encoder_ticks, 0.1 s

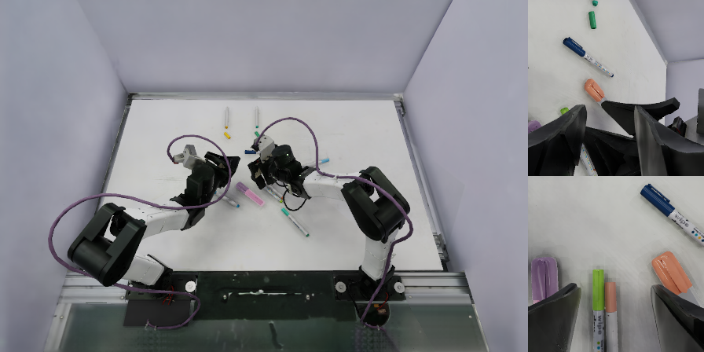R joints 39 109 59 17 -4 -4, 373 17 56, 60 59 -55, 70 -71 -1, 61. L joints -32 82 27 37 -17 -69, 354 111 130, 93 -23 -28, 13 -49 86, 46. Camera -164 13 954, 50 -1 -87, 0 -100 1
2490,3288,2717,2240,2002,2002,61,1686,2983,2359,2471,1855,1266,46

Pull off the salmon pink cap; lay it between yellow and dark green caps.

2497,3298,2713,2245,2002,1996,62,1686,2983,2359,2471,1855,1266,47
